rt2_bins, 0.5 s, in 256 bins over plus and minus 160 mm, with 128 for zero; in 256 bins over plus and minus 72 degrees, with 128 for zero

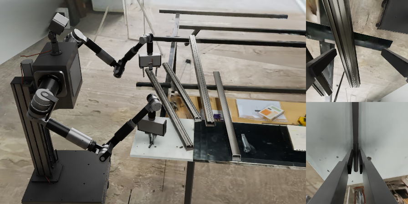R 605 -289 14, 0 0 -100, 94 -35 0, 9. L 587 369 67, 0 0 -100, -99 -15 1, 82. Base. Camera 616 -1687 1241, 0 83 -56, 100 0 0

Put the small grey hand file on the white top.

0 128 128 128 128 128 128 43 128 128 128 128 128 128 31 128 128 128
